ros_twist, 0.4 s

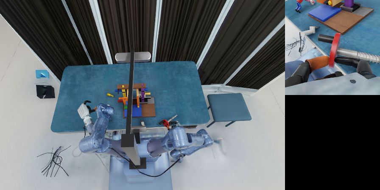R 197 -247 67, 50 75 -43, 75 -63 -21, 8, tips 4 104 103, -8 115 130, -13 79 74, -29 85 66, -47 88 59. L 352 346 189, 69 -53 -50, 70 68 24, 52, tips 0 95 122, 14 141 136, 23 76 91, 36 82 75, 55 87 71. Camera -157 -29 1265, 47 -2 -88, -5 -100 -1

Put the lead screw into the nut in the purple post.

right_twist: {linear: {x: 0.012, y: -0.002, z: 0.041}, angular: {x: -0.11, y: -0.06, z: 0.11}}
right_gripper: {position: 0.000}
right_thumb: {thumb_x: 0.000, thumb_y: 0.000, thumb_z: 0.000}
right_index: {index_x: 0.000, index_y: 0.000, index_z: 0.000}
right_middle: {middle_x: 0.000, middle_y: 0.000, middle_z: 0.000}
right_ring: {ring_x: 0.000, ring_y: 0.000, ring_z: 0.000}
right_little: {little_x: 0.000, little_y: 0.000, little_z: 0.000}
left_twist: {linear: {x: 0.000, y: 0.000, z: 0.000}, angular: {x: 0.00, y: 0.00, z: 0.00}}
left_gripper: {position: 0.057}
left_thumb: {thumb_x: 0.000, thumb_y: 0.000, thumb_z: 0.000}
left_index: {index_x: 0.000, index_y: 0.000, index_z: 0.000}
left_middle: {middle_x: 0.000, middle_y: 0.000, middle_z: 0.000}
left_ring: {ring_x: 0.000, ring_y: 0.000, ring_z: 0.000}
left_little: {little_x: 0.000, little_y: 0.000, little_z: 0.000}
